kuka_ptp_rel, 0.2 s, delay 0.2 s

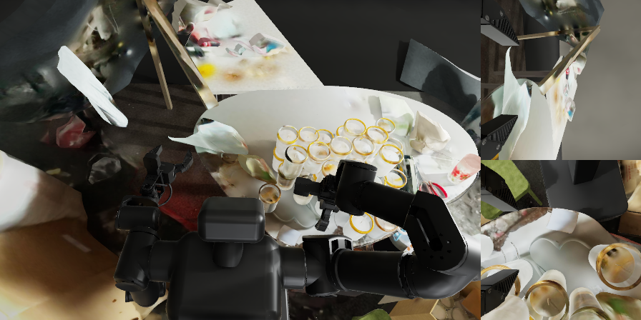R joints -20 -147 12 -155 -80 32 39, 229 -307 130, 0 0 -100, 98 -21 0, 95. L joints 6 7 14 -157 13 71 -10, 479 235 159, 96 -14 -26, -14 -99 1, 108. Camera -168 -27 1103, 53 1 -85, 3 -100 1

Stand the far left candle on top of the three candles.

R: PTP_REL {A1 5.91, A2 -2.56, A3 -7.29, A4 2.27, A5 -5.09, A6 -0.75, A7 -2.67}
R: GRIP(95.1)
